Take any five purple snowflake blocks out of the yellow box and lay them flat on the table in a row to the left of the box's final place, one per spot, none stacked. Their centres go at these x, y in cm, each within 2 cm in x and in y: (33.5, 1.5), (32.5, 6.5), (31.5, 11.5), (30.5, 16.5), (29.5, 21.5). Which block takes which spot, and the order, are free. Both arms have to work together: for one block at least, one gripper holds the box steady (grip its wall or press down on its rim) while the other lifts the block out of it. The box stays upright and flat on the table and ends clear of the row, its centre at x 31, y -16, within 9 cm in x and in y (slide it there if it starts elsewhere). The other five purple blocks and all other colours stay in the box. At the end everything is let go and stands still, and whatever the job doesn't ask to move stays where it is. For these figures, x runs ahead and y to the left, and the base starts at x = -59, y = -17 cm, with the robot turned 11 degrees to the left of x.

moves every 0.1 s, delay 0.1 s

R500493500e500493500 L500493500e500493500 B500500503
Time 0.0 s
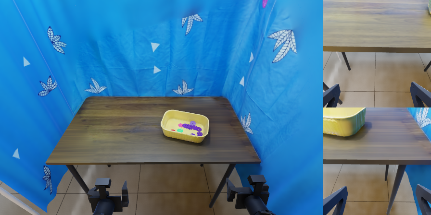C539 R574654327501535594600499500089e570645167 L452659326499538593600499501089e459644167 E500540

R500485501e499487501 L502487501e501486501
R500479501e499481501 L502481501e501480501
R500477501e499479501 L502478501e501478501
R500477501e499478501 L502478501e501478501
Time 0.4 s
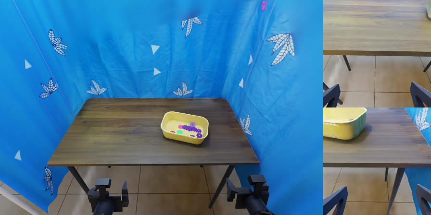C540 R575652325500535594600499501089e572643165 L453657323499538593600499502089e461643164 E500540

R500478501e499478501 L502478501e501478501
R500478500e500478500 L502478501e501478501
R500477500e500478500 L502478501e501478500
R500477500e500478500 L502478501e501478501
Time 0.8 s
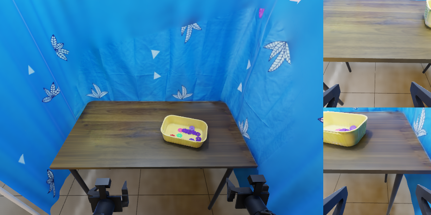C540 R575656327501535594600499500089e571647167 L453661326499538593600499501089e459646167 E500540

R500477500e500478500 L501478500e500478500
R500478500e500478500 L500477500e500478500
R500478500e500478500 L500477500e500478500
R500478501e500478501 L501478500e500477500
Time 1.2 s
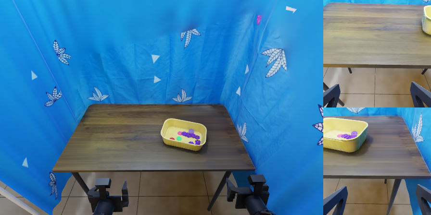C540 R571655327501535594600499499089e566646167 L449660327500538593600499501089e454646168 E500540

R500478501e500477501 L501478500e500477500
R500477500e500477500 L500478500e500477500
R500477500e500478500 L500477501e500478501
R500478500e500478500 L501478500e500478501
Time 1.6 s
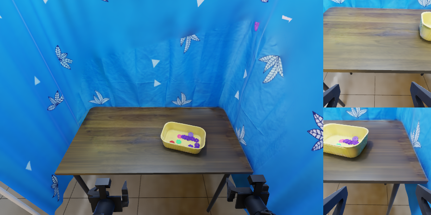C540 R575652327499535594600499501089e573643167 L453657325498538593600499502089e462642166 E500540

R500478500e500478500 L501478500e500478500
R500478500e500478500 L500478500e500478500
R500477500e500478500 L500477500e500478500
R500477500e500478501 L501478500e501477500
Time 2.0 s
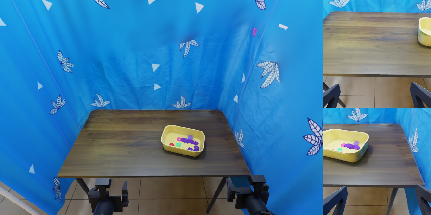C540 R573658326500535594600499500089e569648167 L450662325499538593600499502089e458648166 E500540

R500478500e500477500 L501478500e501477500
R500478500e500477501 L500478500e500477500
R500477501e500478501 L500478500e500478500
R500477501e500478501 L501478500e500478501
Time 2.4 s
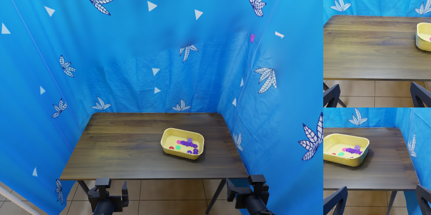C540 R574653326501535594600499500089e570644166 L452658325500538593600499501089e459644166 E500540

R500478500e500478500 L501478500e500478501
R500478500e500477500 L500477501e500478501
R500484500e500483500 L500483501e500484501
R500490500e499491500 L500490500e500491500
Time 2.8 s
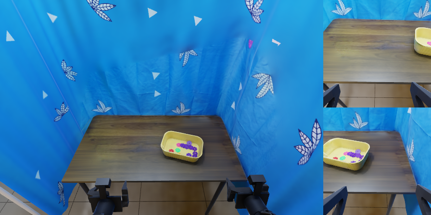C540 R574655321501535594600499499089e568645161 L452659321500538593600499500089e457645162 E500540

R500496500e500496500 L501497500e500496500
Re500498500 Le500498500
Re500498500 Le500498500
Re500498500 Le501498500
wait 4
E550590
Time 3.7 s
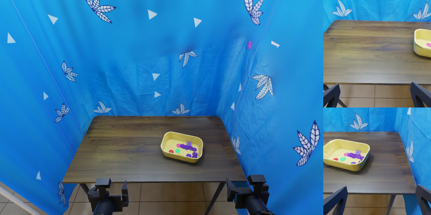C540 R574654327500535594600499501089e572645168 L452659325498537593600499502089e460645167 E500540

E550590
E525546
E500505
hold
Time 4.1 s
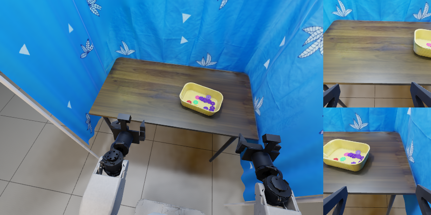C558 R593652308516535592599499484089e563643151 L473657327514537592599499485089e453643169 E510558

hold
R495503499498500501460 L503501501498504503460
R489508497497500502460 L507504501495507506460
R481514495494501503460 L513507504492512510469
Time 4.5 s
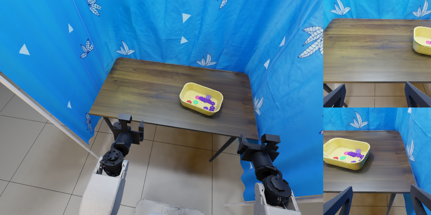C558 R592653308515536592599499484065e563643151 L474658326516541590598500482065e451643170 E510558

R475519493492501504475 L516507507491516513490
R469524491491501506491e488495495 L520508509490520515500
R468526490490501506500e489495495 L519511509488521518500
R468528489489501506500 L520513509487522519500e440499567
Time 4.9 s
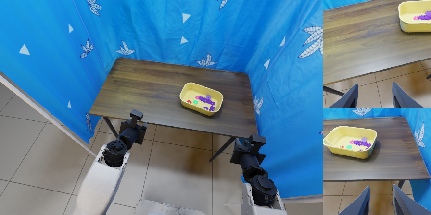C558 R582661305514547587598503482030e558642150 L481663327527556578591512460043e437645182 E510558

R469527489489501505500 L522513510486524520500e438494579
R466527490490501506500e487487499 L522514511485526522500e475492569
R466527490490501506500e491487500 L522516512483528524500e531506556
R468526489489501506500 L526517512482527524500e546511558
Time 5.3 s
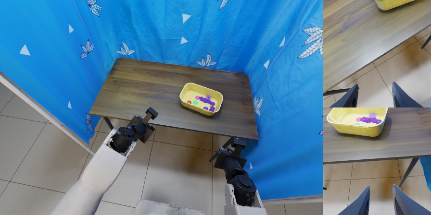C558 R569671303511561579598508480030e552639152 L490666331533573560573521435043e425643202 E510558

R482514494493501503500e500497501 L523515508485520518500e539512545
R492503499e513501500 L516512506488513513500e528508535
Re522502499 L509505506493507508500e518505524
R495511496496501500500 L512503508493509508500
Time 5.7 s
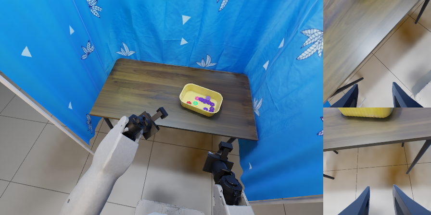C558 R561678300508568573597512478030e552639152 L495672333529586543555522419043e433647213 E510558

R489510497496500502500 L511504504494509507500
R488505499498500503500e508501502 L504502504497505504500e500499516
R497499501e521502501 L496496507e504500503
R496505499498500499500 L506504504495508507500
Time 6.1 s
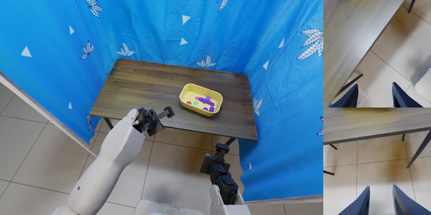C558 R558682299507571570596513477030e555639152 L498674334526590535546520414043e434647223 E510558

R498504499e511501502 L512506500494509507500e495495526
R494500501e513501502 L507501504497506504500e497496519
R490506499498499502500 L500497514499505506500
R498506498 L507503505495508507500
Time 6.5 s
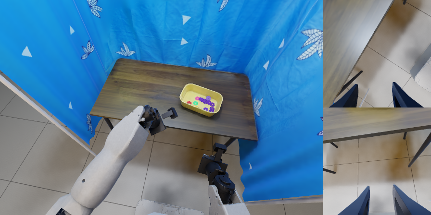C558 R556683298507572569597513477030e560640152 L501676334522594527537517409043e434647229 E510558

R498503499e509500502 L505501505497506505500e499495520
R495502499499500501500 L506502510495509508500e506494531
R496501500e513501503 L506504505495508507500e504495525
R497503500498501500500 L518508504491515511500e507490543
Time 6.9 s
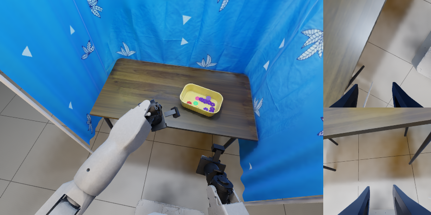C558 R551686298506574567596513476030e557641154 L498678337517597520527515405043e428645239 E510558

R498501500 L515505509491515512500
Re508500502 L514503514492515512500e515487547
Re511500501 L509501514495511509500
R499498501 L507499510497506506500
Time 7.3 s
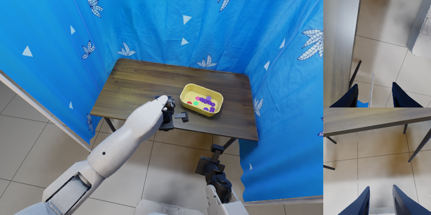C558 R550687298507575565596513475030e559641154 L506683337503600503503503400043e432642255 E510558

R503498502 L504500503498503503500
R501498502 L502499500
R501499501
hold
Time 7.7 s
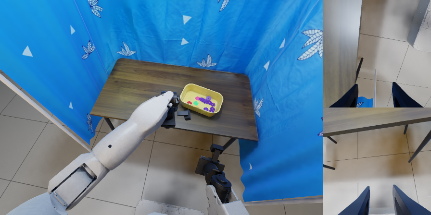C558 R550687298507575566596513475030e561642155 L507683339500600502500502400043e434640260 E510558

hold
B505500498
B510501496
B515501495
B518501494
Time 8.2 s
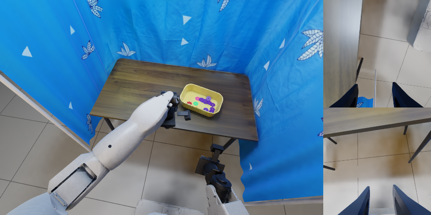C558 R550687299507575566596513475030e561642155 L508683339500600502499502400043e434640261 E510558

B519502494
B519502494
B519502494
B519503494
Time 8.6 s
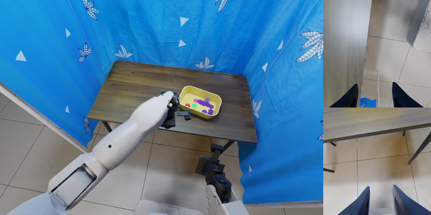C558 R550691302507575566596513475030e561646158 L508687343500600502499502400043e435645264 E510558

B519503494
B519503494
B519503494
B519503494
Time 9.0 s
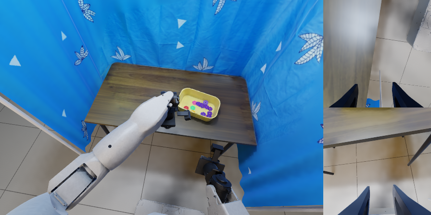C558 R550686300507575566596513476030e562641156 L508682340500600502500502400043e435640261 E510558

B519503494
B519503494
B519503494
B519503494
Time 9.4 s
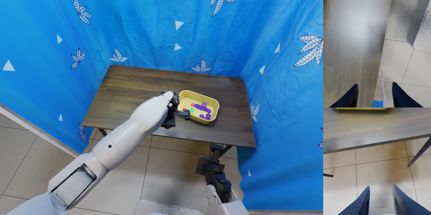C557 R552687305507575566596513475030e564642161 L509683345500600502500502400043e436641266 E510558

B519503494
B519502494
B519502494
B519502494
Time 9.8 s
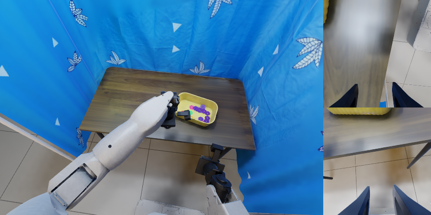C558 R552691299506575566596513477030e565646155 L509687339500600502501502400043e437644259 E510558

B519503494
B520503494
B519503494
B519503494
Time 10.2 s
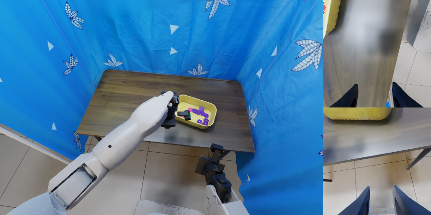C557 R550685300506575566596513476030e563640157 L507681341500600502500502400043e435638261 E510558

B519503494
B519503494
B519503494
B519503494
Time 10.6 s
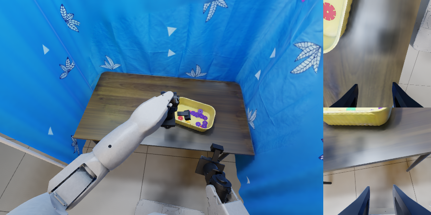C558 R553687296507575566596513476030e565642152 L510683336500600502500502400043e437641257 E510558

B519503494
B519503494
B519503494
B519503494
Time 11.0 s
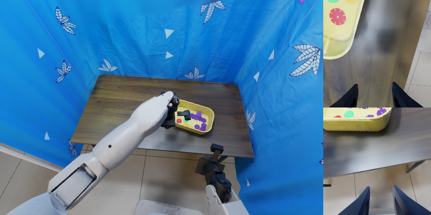C557 R547688298506575566596513476030e560643155 L504684338500600502500502400043e432642259 E510558

B519502495
B519502494
B519502494
B520502494
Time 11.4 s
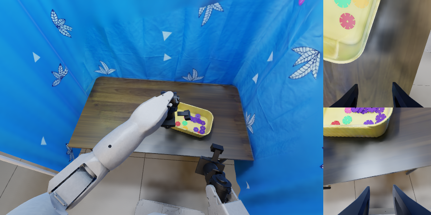C558 R551689295507575566596513475030e562644152 L508685335500600502500502400043e435643256 E510558

B520502494
B520502494
B519502494
B519502494
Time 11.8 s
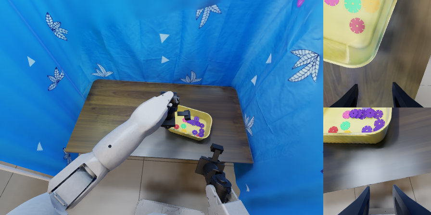C558 R552686299507575566596513476030e564641156 L509682340500600502500502400043e436640260 E510558

B519502494
B519501494
B519501494
B519501494
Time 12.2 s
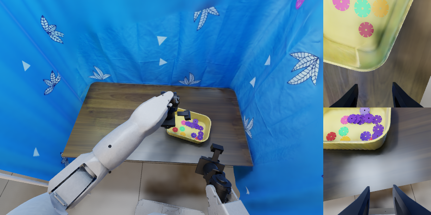C557 R550690304507575566596513475030e561646160 L507686344500600502500502400043e434644265 E510558

B519501494
B519501494
B520501494
B520500494
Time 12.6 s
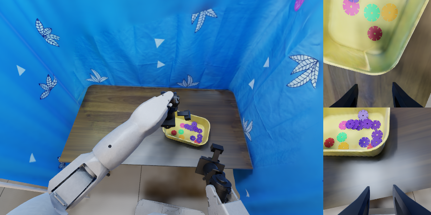C557 R550686304507575566596513476030e562641160 L507682344500600502500502400043e435639265 E510558

B520500494
B520500494
B519500494
B519501494
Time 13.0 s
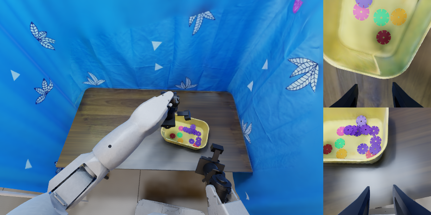C557 R549686301506575566596513476030e562641158 L506682341500600502501502400043e434640261 E510558

B519501494
B519501494
B519500494
B520500494
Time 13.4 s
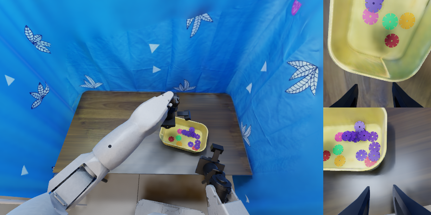C557 R553685300507575566596513475030e564640157 L510681341500600502500502400043e437639261 E510558

B520500494
B520500494
B520501494
B519501495
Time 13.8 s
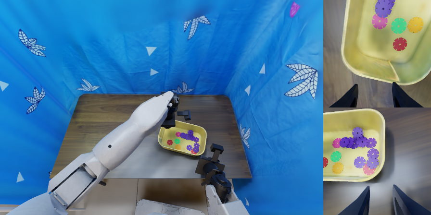C557 R553685301507575566596513475030e564640158 L510681342500600502500502400043e437638263 E510558

B519501494
B519500494
B519500494
B519500494
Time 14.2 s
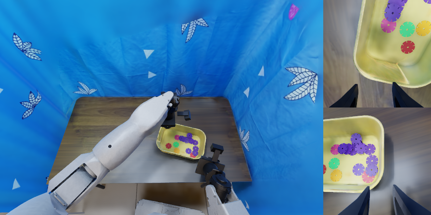C558 R551687300506575566596513477030e564642156 L507683339500600502501502400043e435641259 E510558

B515500496
B510500498
B505499499
hold
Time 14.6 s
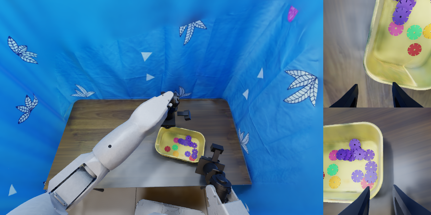C557 R549687298507575566596513475030e559643155 L506683339500600502499502400043e433641260 E510558

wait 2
R501504506500500501493
R502509512500500501493
R505518521
R506523528e510510527
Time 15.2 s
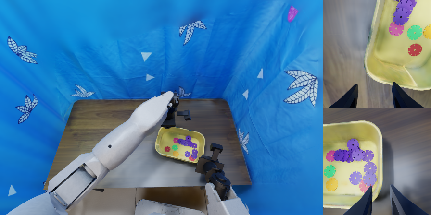C557 R549691301507575565596513475023e560644158 L506683339500600502499502400043e433641260 E510558

R504520525e511508525
R503514520
R501508512
R499505507
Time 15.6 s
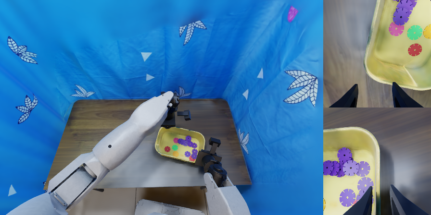C557 R552698310508575566596513474023e563647166 L506683339500600502499502400043e433641260 E510558

R498502503
R498500502
R498498501
R498498501
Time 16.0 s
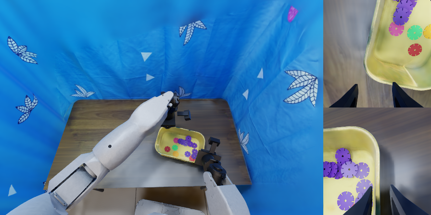C557 R551700310507575566596513474023e563647167 L506683339500600502499502400043e433641260 E510558

R498498500
R498498501
R498498501
R499498500
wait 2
R500499500501500500495
R500499500501500500495
R500499500500500500495
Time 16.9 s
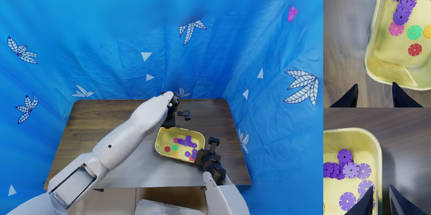C557 R551700311507575566596514475021e563647167 L506683339500600502499502400043e433641260 E510558

R500499500500500500495
R500499500500500500495
R500499500500500500495
R500499500500500500495
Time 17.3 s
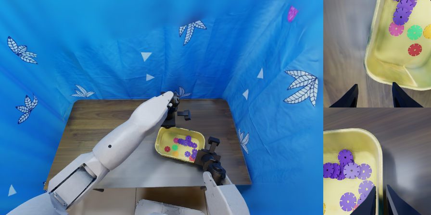C557 R551700311507574566596514475013e563647167 L506683339500600502499502400043e433641260 E510558

R500499500500500500495
R500499500500500500495
R500499500500500500495
R500499499500500500495
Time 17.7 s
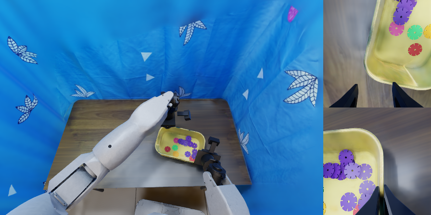C557 R551700311507574567596514475006e563647167 L506683339500600502499502400043e433641260 E510558

R500499500500500500495
R505498505500499500508 L508501502
R509497510 L515502505
R518498518500497499500 L529504507
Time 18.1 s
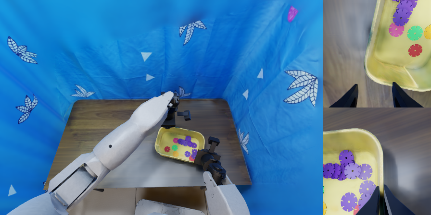C557 R551699311506574567596515475006e563647168 L506684339499600501499501400043e433641260 E510558

R526498525500496499500 L540502511
R534497532500496498500 L548501515
R539497536500496498500 L551502515
R538498538500496498500e539501537 L553503515501501498500e553497509
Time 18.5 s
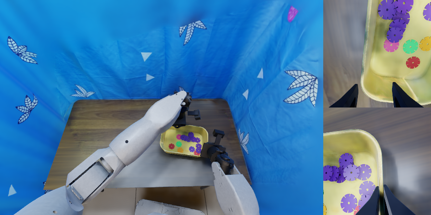C557 R559700321500575566597516482006e571649177 L521688342499600500499500400043e447641264 E510558

R538498538501496498500e541498537 L553504515e556495507
R536497533501496498500 L547506510
R531497527500497498500 L538507507
R521498520 L520508505
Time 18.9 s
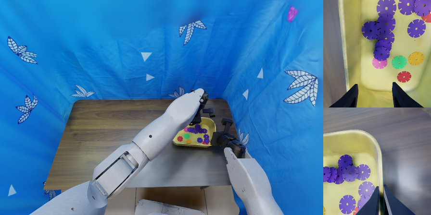C557 R572699334497574567598515488006e584649190 L539691347500600501498501400043e465640267 E510558

R515501514500498499500 L510509504
R507502506e513496507 L502505502
R503501502e509497503
R503500500 Le504500497
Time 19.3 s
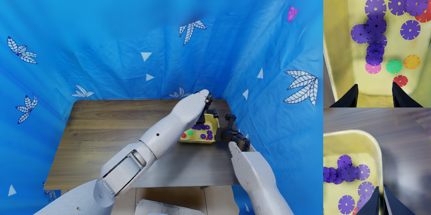C557 R576699339495574567598515490006e589649195 L543695348500600501498501400043e470639268 E510558

R503500500 Le504500497
L501498500
L502499498
L501500498
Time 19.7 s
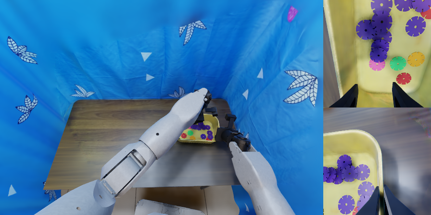C557 R576699339495574567598515490006e590648195 L542694350500600502499502400043e470639268 E510558

hold
hold
hold
hold
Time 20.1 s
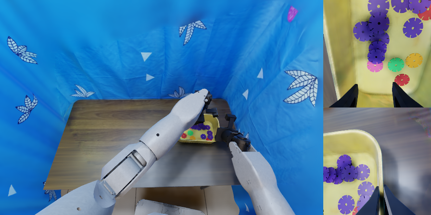C557 R576700339496574567598515490006e590648195 L542694349500600501498501400043e471639267 E510558

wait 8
L503503499500496500500
L506508499500491501500
L509519497499489500500
L509530496499489500500
L505530495498493500500
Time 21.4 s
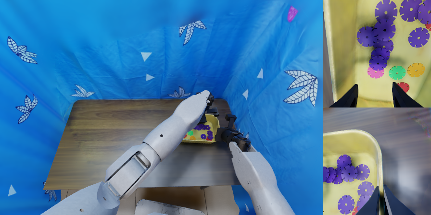C557 R576700339496574567598514490006e590648195 L545699350500600503509503400043e475639266 E510558

L502526493e518500489
L501516497e514499491
L502509499
L503504497
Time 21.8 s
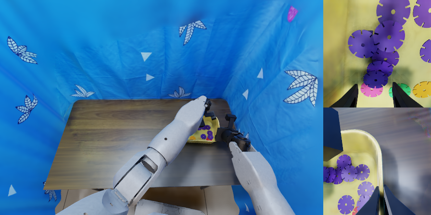C557 R576700339496574567598514490006e590648195 L544709348499600501515501401043e481640262 E510558

L502500499
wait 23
L500499500
L500500500
L500504500
L500508500
